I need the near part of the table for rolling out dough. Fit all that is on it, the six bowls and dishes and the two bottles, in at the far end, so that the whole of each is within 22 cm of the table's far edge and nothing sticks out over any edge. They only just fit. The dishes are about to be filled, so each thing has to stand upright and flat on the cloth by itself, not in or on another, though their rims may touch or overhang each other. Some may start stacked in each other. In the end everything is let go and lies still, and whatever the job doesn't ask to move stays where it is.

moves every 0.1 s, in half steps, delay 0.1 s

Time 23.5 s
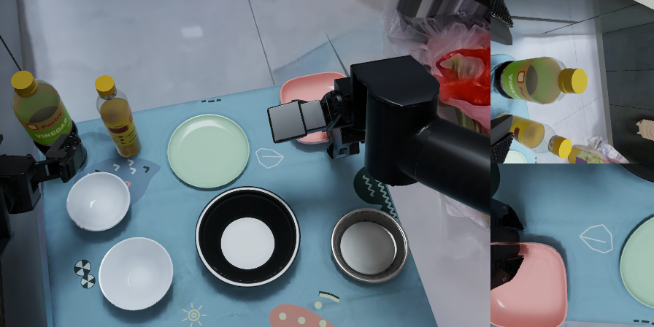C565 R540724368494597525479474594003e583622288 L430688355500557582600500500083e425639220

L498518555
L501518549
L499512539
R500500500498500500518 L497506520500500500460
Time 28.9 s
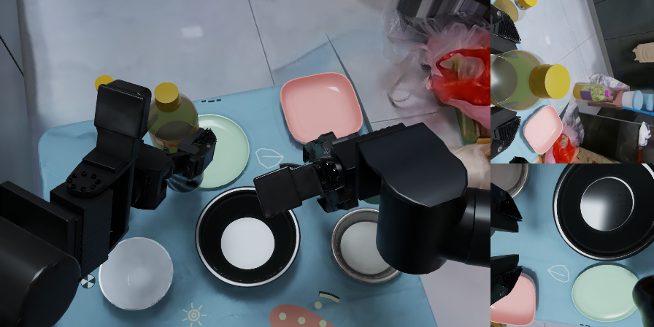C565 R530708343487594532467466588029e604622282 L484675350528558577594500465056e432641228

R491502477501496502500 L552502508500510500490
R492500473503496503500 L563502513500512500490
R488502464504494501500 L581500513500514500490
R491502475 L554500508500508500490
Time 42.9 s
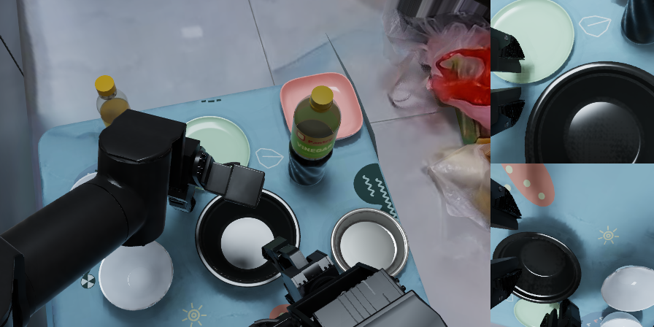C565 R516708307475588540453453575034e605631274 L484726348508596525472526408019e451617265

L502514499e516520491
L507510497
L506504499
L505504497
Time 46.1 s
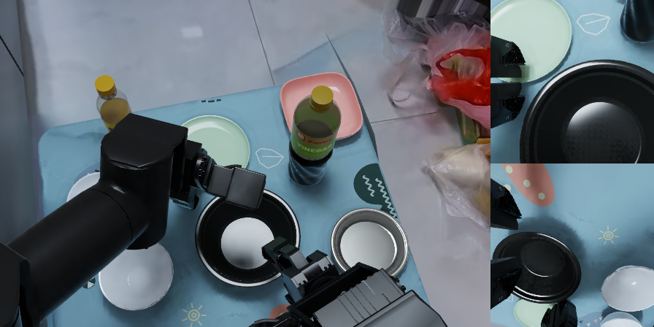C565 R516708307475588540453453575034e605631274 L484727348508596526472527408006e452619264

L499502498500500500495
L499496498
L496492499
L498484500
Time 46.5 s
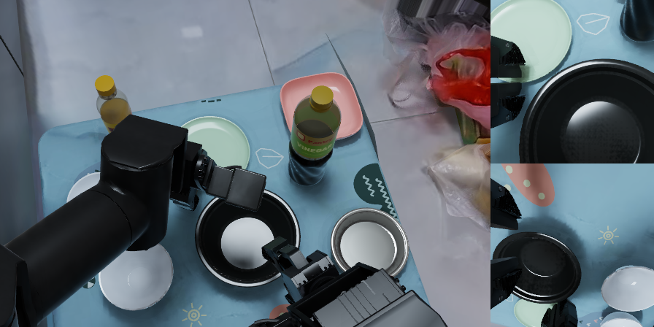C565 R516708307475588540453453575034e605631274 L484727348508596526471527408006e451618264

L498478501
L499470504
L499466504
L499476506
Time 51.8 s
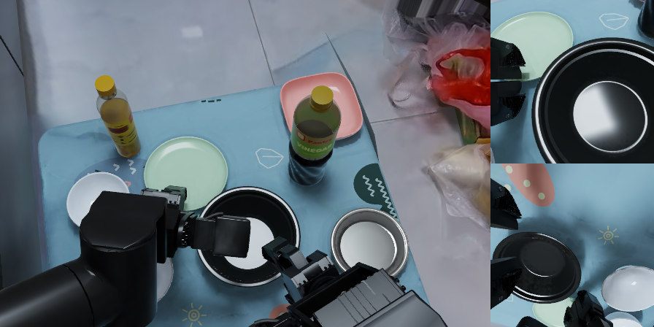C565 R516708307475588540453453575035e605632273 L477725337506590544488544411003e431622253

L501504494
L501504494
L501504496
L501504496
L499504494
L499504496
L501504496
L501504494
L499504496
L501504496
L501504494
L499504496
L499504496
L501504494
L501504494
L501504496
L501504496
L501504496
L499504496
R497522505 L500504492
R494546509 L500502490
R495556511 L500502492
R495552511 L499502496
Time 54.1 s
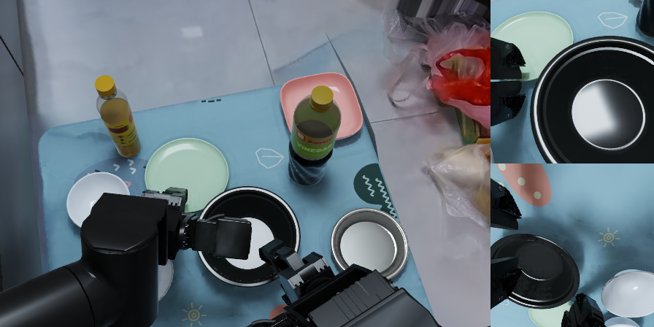C565 R514715309474588539453453574035e604633272 L478725336506590544488544411003e431622253

R495540511 L499502498
R498530508 L497502497
R499516506500500498466 L499502496500498500514
R500506502500500498466 L499502498500498500514
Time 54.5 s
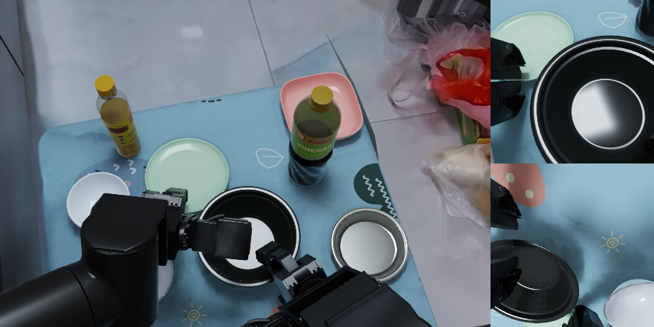C565 R514721310475588540453453575026e602636270 L478725336506590544488544411004e431622253

R500500500500500500475 L499502498500500500511
R502500500500500500493 L500500500500500500505
R502502500500500500493
R500502500500500500493
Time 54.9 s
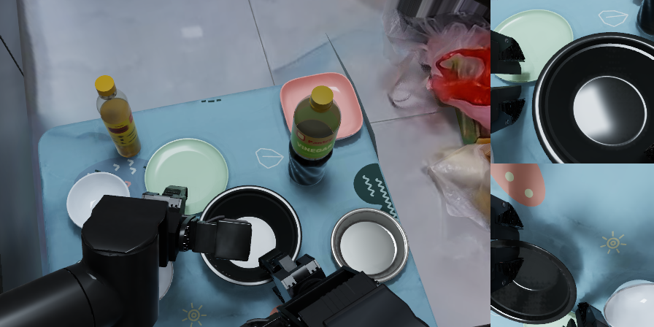C565 R514721310475588540452453574008e602636270 L478726336506590543488544411015e431622253

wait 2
R500488500 L499486498
R500476498 L499474494
R500460502 L498448491
R497454503 L497430487
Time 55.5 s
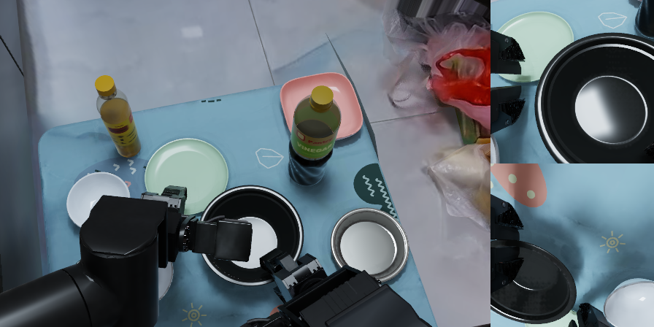C565 R514717310475589539452454575008e602634272 L477721334505590543488543410015e428620252

R497448503 L498424489
R496444501 L498426489
R495464503 L499454498
R495486503 L499482504
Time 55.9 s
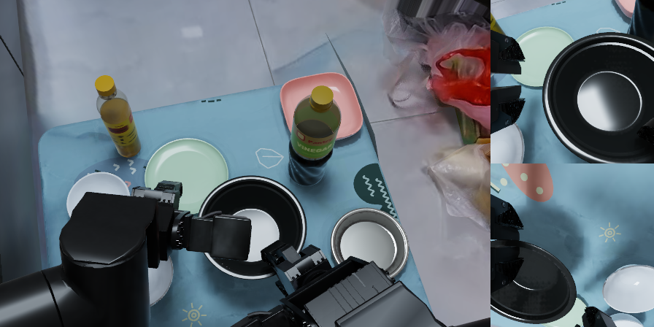C565 R514708310475588540453453574008e603632274 L477708331506590543488543411015e423615251

hold
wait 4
L489494510503490488509
L482490516503478476509
L475490519504472472515
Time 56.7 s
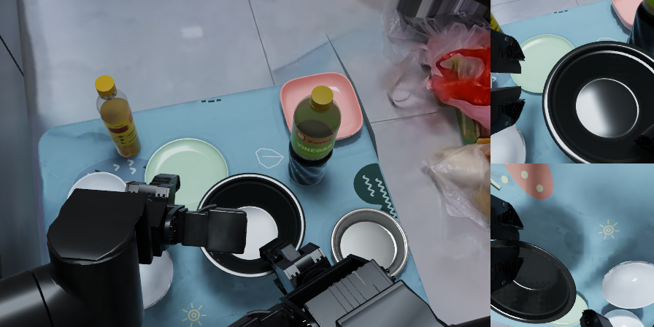C565 R514708310475588540452453574008e603631275 L475707334510589546498546411021e420616249

L477492517504472472511
R491498521500504500493 L477492517502472472516
R483498539500508500493 L476494517502474474512
R473496562502512500493 L477492517504476474516
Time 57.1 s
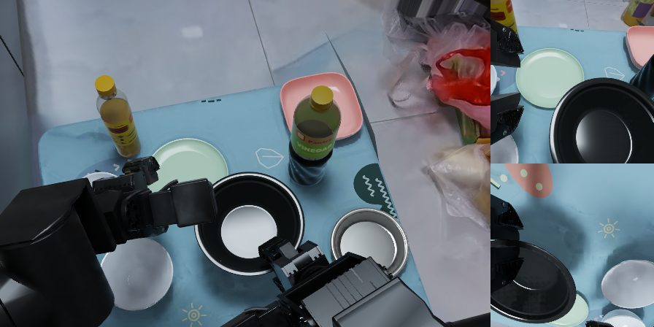C565 R512708313476588540454453576008e600632276 L471704338517584551523546415037e417619243

R472498569500516498493 L478494513502476476511
R477498556500512498493 L484498509500482482507
R480498561502512500493e460508503 L485496511502482484511
R479502565500514500493e454508502 L485496513503480480510
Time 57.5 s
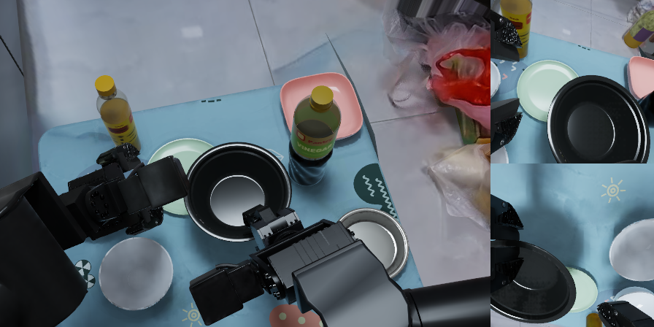C565 R507708325480588542460453579008e591632278 L468703341522581555541543420049e415621238

R478502559500514500493 L485496511502482482507
R484502560500514500493 L481496510502482482511
R486500571500514498493 L483494512503480480509
R489496565502512499493 L481498512502482484507
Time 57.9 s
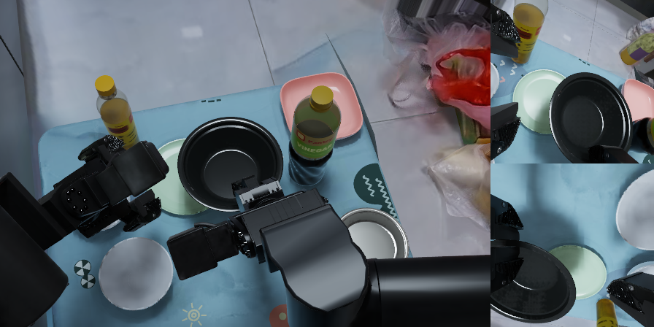C565 R503708337485589544468454583008e583633279 L464701344525576560557538427061e415623235

R499498566502514500493 L483496512503480480512
R508506570500516500493 L480494514503478476510
R510502554500512500493 L482498508502484484507
R516508545500510500493 L481498510500482482506
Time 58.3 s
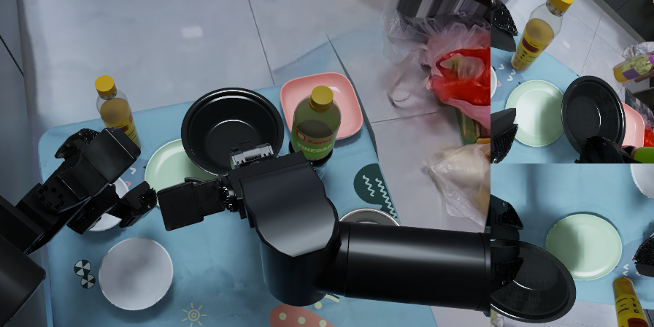C565 R503708349489588546475453585008e576632281 L461699346526572564570532436072e415626232

R521518544500510500493 L482492516502476476500
R515514532500508500493 L483496512502484484500
R510522519 L489496510502484484500
R505530514500502500493 L487496511503480478500
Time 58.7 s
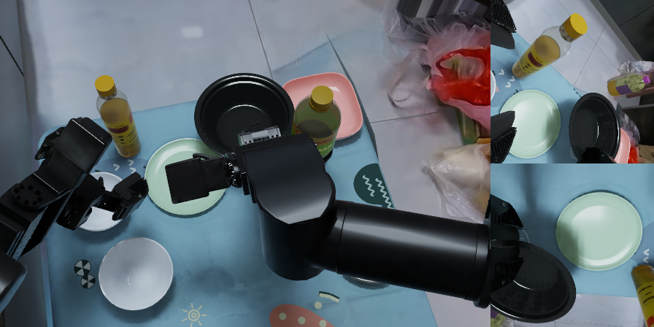C565 R506711355491588546479453586008e574631281 L458698349527568568580524445075e415627229

R508530508 L488498509502484482500
R504528501 L488500509502484484500
R500526498 L489494514502482482500
R501526496 L488496509502484484500
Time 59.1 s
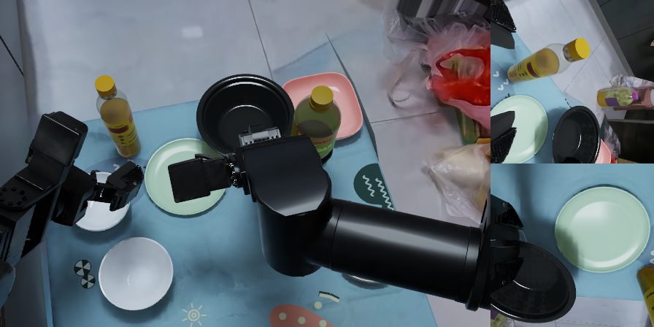C565 R507716357492588547479453586008e572632280 L454696352526562574590513457075e416629227

R501518496 L493500504500490490500
R500510498 L495500505500492490500
R500510498 L494498507500490490500
R499510498 L490498508500488490500
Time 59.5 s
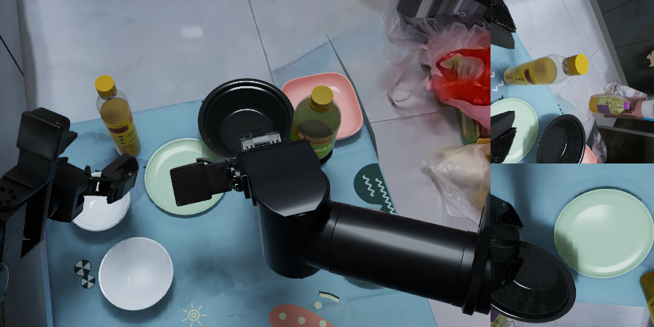C565 R507718357492588547479453586008e571633280 L452695353525560576593507464075e417631226

R499512496e497496505 L494500507501488488500
R499510498e497494505 L492500506503488488500
R501504502 L495502503502494492500
hold
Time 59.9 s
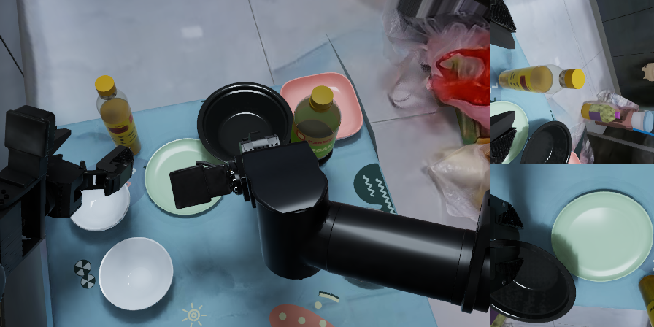C565 R507720356492588546479453586008e570632280 L451694355524557578595501470075e418632225

hold
L504502499
L502502499
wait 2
R499500498 L511512525
R497498497 L519524552
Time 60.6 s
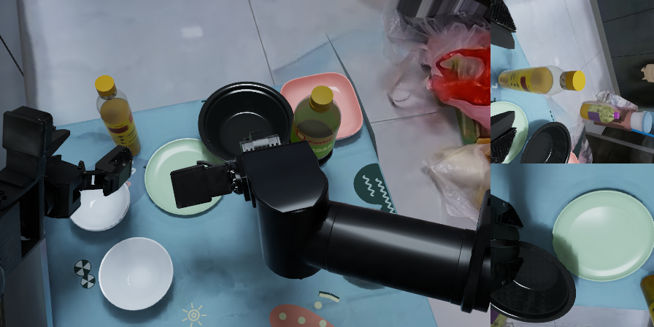C565 R507720356492588546479453586008e570632280 L451695355524557578595501470075e419632226

R495498497 L519514543
R497500497 L517512543
L514518553
L521516550
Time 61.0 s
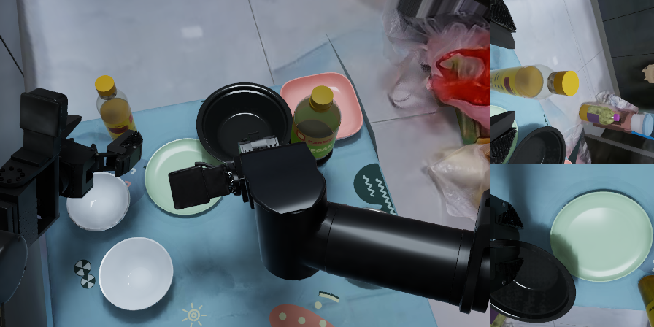C565 R506720356491588546479453586008e570632280 L454699365524557578596500470075e425634234

L514510538
R500500500500502500521 L506506520500500500460
R500500500500502500521 L503502507500500500460
R500500500500500500517 L501500502500500502460
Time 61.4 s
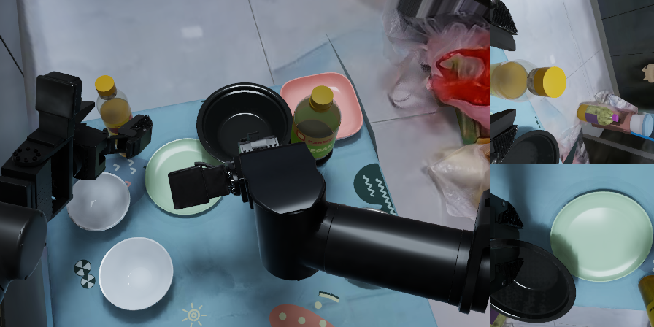C565 R506720356492588546480453586020e570632280 L456701371525557578596500470054e431633241

R502500500500500500508 L502500500500500502460
L502498500500500500460
L502500500500500500460
L502500500500500500460
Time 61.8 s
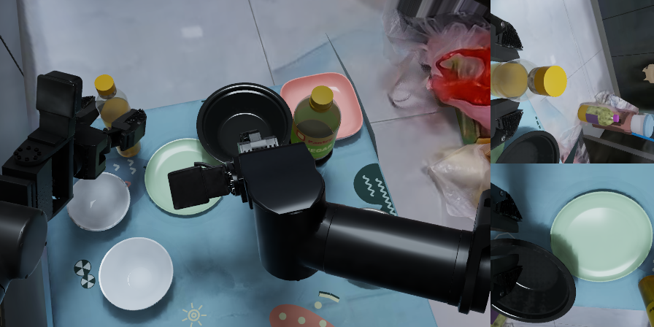C565 R506720356492588546480453586028e570632280 L456701371524557578596500471041e431633241

hold
R500488498 L502486500
R501478494 L502472500
R501466494 L499446504
R499460494 L495426505
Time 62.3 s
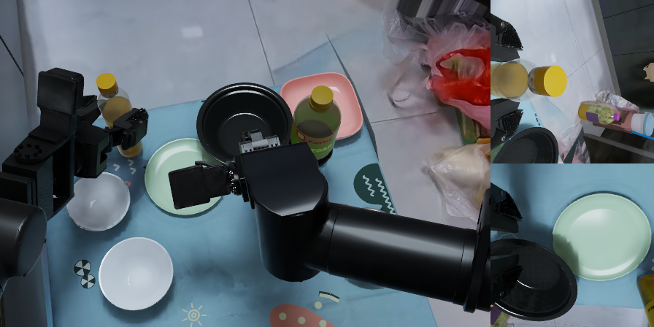C565 R507717354492589546480454586028e572632281 L457698370524559577595499470041e429632241

R497452493 L496416509
R498448489 L496420509
R497466495 L499452506
R496488499e504488511 L497476505
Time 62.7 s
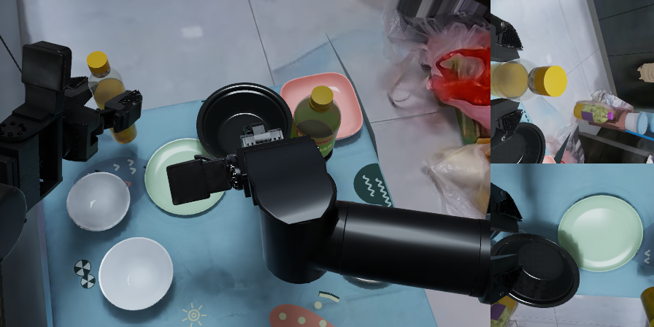C565 R507709353492588546480453586028e575630283 L457686370525558578595499470041e425630240

Re500492508 L498494501
R501496504 L497494503
R501496504 L499494504
R501498504 L499494504
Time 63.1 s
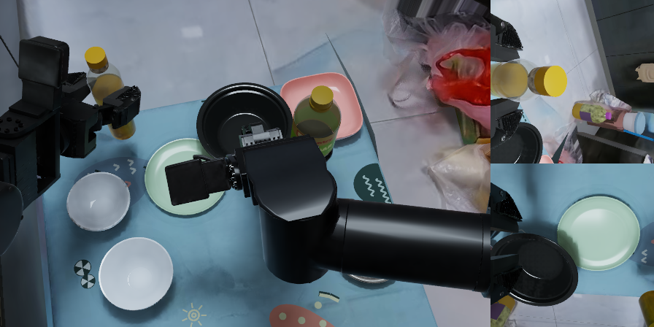C565 R507709353492588546480453586028e576629284 L456684371524558578596500470041e425629240

L497494503
L497494503
L500496502
L500496502
L500496502
L500496502
L500496502
L500496502
L500496502
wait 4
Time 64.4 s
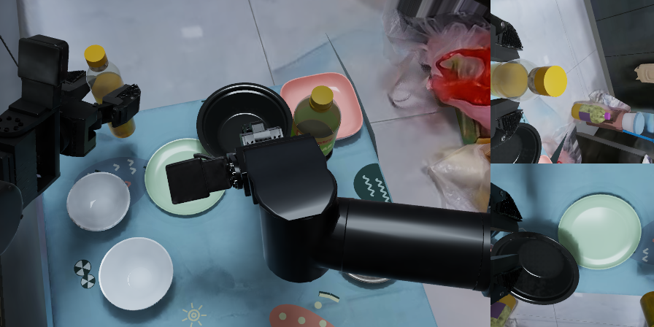C565 R507709353492588546480453586028e577629284 L456684371524557578596500470041e426629241

hold
R516496477 L518500510
R531492456 L536502521
R539496437 L555502529
R537496431 L557506530
R536494434 L553504527
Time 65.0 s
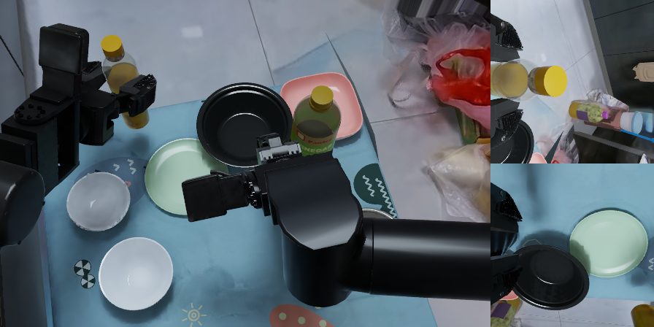C565 R514706346492588547480452586028e584629282 L463684375524557578596499471041e430629245

R539494437 L551510526
R545494439 L551514526
R547494441 L550516524
R551494450 L539522519
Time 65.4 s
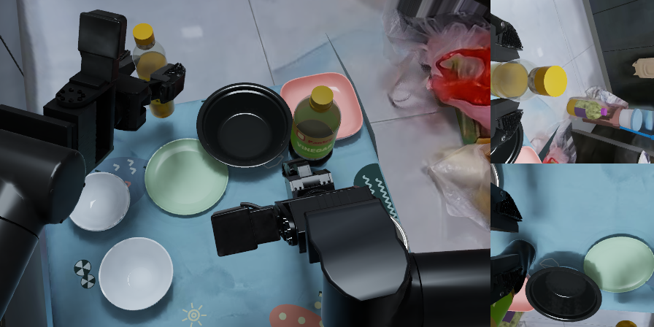C565 R523704335492588547480452585028e595630280 L473685381524557578596499471041e437629251

R559492458e563504467 L529530515
R562492465e564504464 L524534510
R564496472 L518536504
R567490485 L512536501
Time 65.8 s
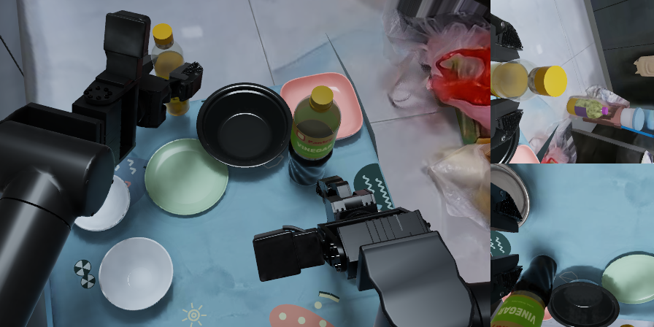C565 R535703328492588547479453586028e607629274 L478690384524557579596499471041e444629254

R567488495 L505538497
R564490500 L507534497
R564490507 L507530497
R559490510 L507526496
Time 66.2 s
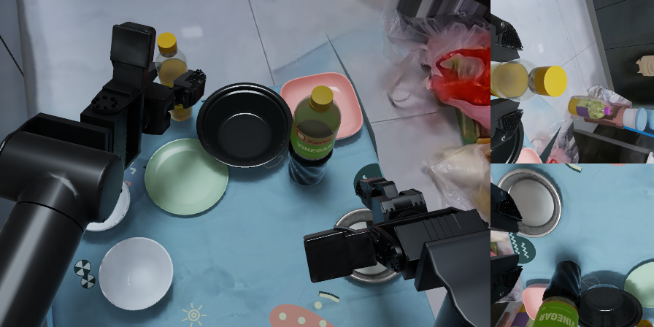C565 R550700328492588546479453586028e621624268 L478697384524557578596499471041e448629256

R540492505e533490473 L505518497
R530494503e524494477 L505514497e499492506
R529498501 L507510497e496492507
R530496503 L500508498
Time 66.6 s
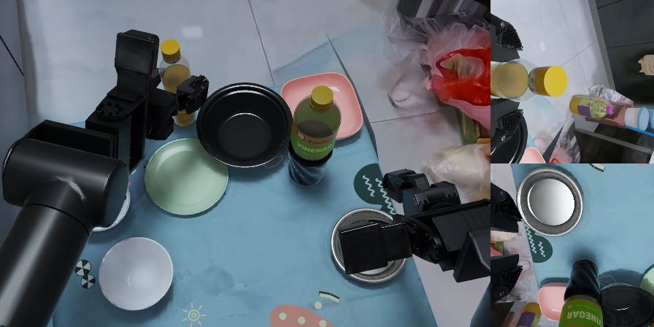C565 R558699330492588546479453586028e628621264 L479699384525557578596499471041e449628257

R522496503 L499508498
R516498502 L500510498
R514498501 L502508499
R513498499 L505506497
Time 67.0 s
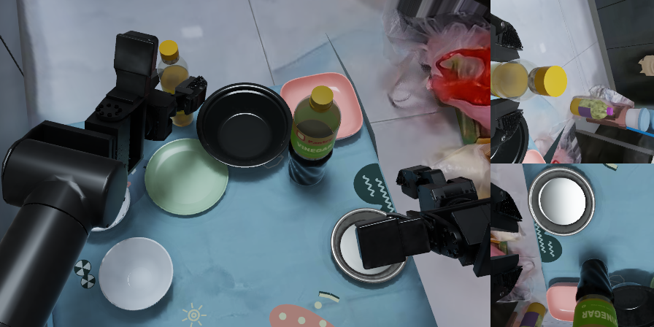C565 R562699331492588546479453586028e631619262 L478700384524557578596500471041e449628257

R513498499 L507504497
R513498499 L507506497
R512498501 L507506497
R506500499 L505506497
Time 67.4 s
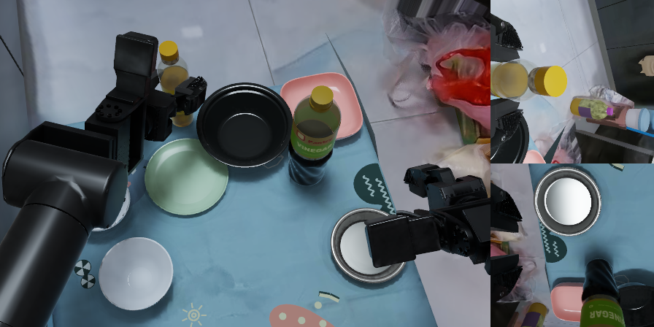C565 R564698331492588546479453586028e632617261 L478700384524557578596500471041e449628257

L505504497
L507504497
L507504497
L505504497
L505504497
L505504497
L505504497
L505504497
L504504499
L504502499
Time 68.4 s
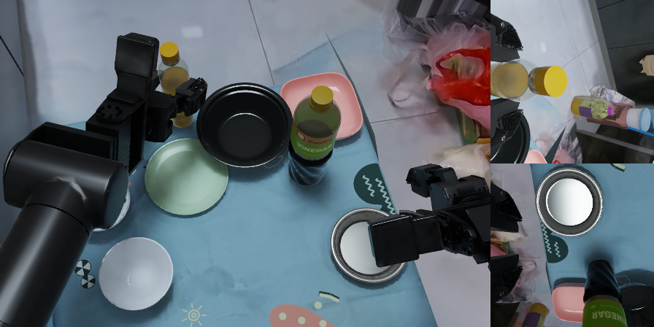C565 R565698331492588546480453586028e633617261 L478701384524557578596500471041e449628257

hold
hold
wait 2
L498500500502500500532
L498500500502500500532
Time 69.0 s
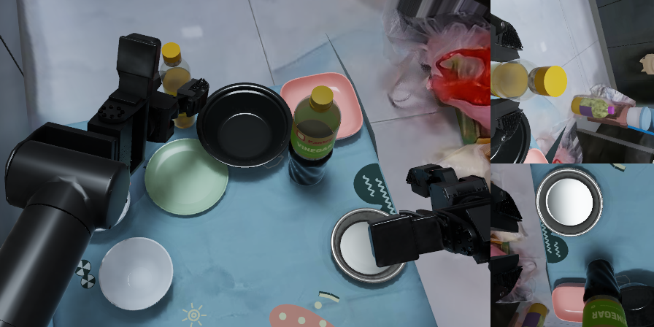C565 R565698331492588546480453586028e633617261 L479701384524557578596500470041e450628257

L498504500500500500529
L497508497498500501515
L497506495498500501505
hold
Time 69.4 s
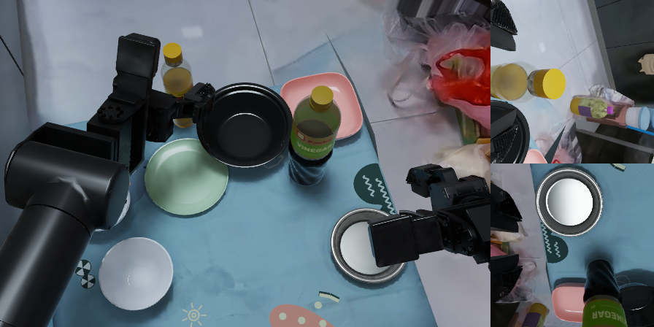C565 R565698331492588546480453586028e633617261 L479700384524557579595500470072e450628257

L499504498
L495508497
L497506497
L491490484
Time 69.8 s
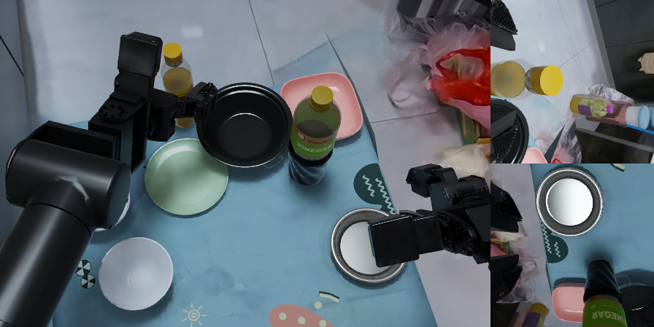C565 R565698331492588546480453586028e633617261 L479700384525557579595500470072e448628256

L488474471
L480452446
L476434429
L476446427499504504500
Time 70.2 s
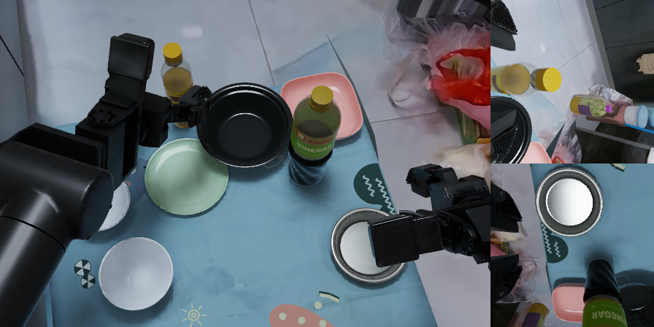C565 R565698331492588546480453586028e633617261 L477692377524557578595501470072e438630250

L483466430500510510500
L488484444497508512500
L489504442496512518490
L492520430494520525490
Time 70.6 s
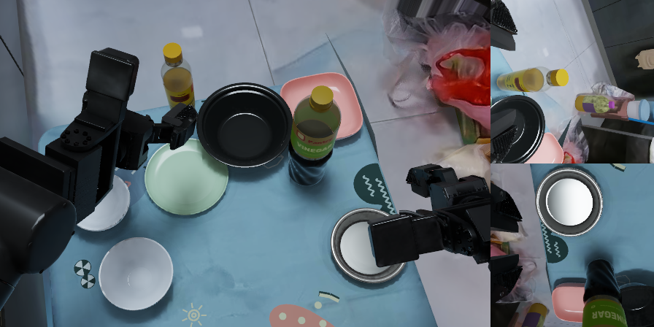C565 R565698331492588546480453586028e633617261 L473684365524559577593508465071e425629241

L490524446495514519491
L491524449497514520489
L492524437496518526492
L492526447495514519494
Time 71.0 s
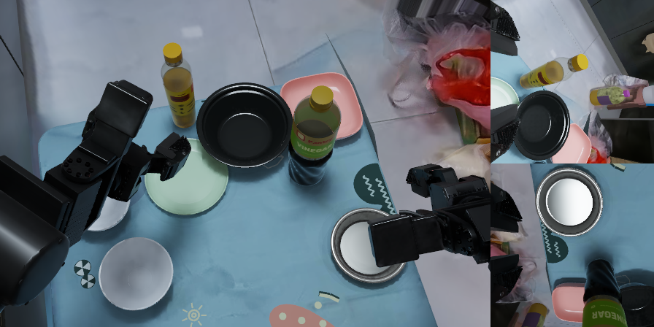C565 R565698331492588546480453586028e633617261 L472689352522566572585523453058e418626236

L493520451495516519491
L489522440496518526492
L491518451497514520494
L493520449497514520491
